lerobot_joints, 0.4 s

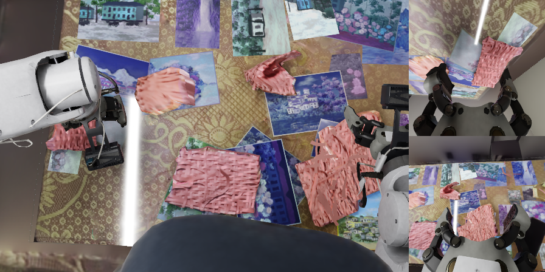R joints -88 -80 92 -127 -77 -2 63, 462 -238 206, 82 13 -56, 15 -99 0, 121. L joints -1 -36 26 -97 130 -53 24, 371 298 61, 1 2 -100, -44 90 2, 106. Camera 179 28 1029, 21 4 -98, 20 -98 0
{"right_j1.pos": -88.2, "right_j2.pos": -79.5, "right_j3.pos": 91.8, "right_j4.pos": -126.6, "right_j5.pos": -76.9, "right_j6.pos": -2.4, "right_j7.pos": 63.4, "right_grip.pos": 100, "left_j1.pos": -0.6, "left_j2.pos": -35.9, "left_j3.pos": 26.3, "left_j4.pos": -97.4, "left_j5.pos": 130.3, "left_j6.pos": -53.3, "left_j7.pos": 24.4, "left_grip.pos": 88}

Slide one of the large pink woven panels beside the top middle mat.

{"right_j1.pos": -88.2, "right_j2.pos": -79.5, "right_j3.pos": 91.8, "right_j4.pos": -126.6, "right_j5.pos": -76.9, "right_j6.pos": -2.4, "right_j7.pos": 63.4, "right_grip.pos": 100, "left_j1.pos": 1.1, "left_j2.pos": -41.5, "left_j3.pos": 24.6, "left_j4.pos": -102.2, "left_j5.pos": 82.3, "left_j6.pos": -57.0, "left_j7.pos": -18.8, "left_grip.pos": 92}
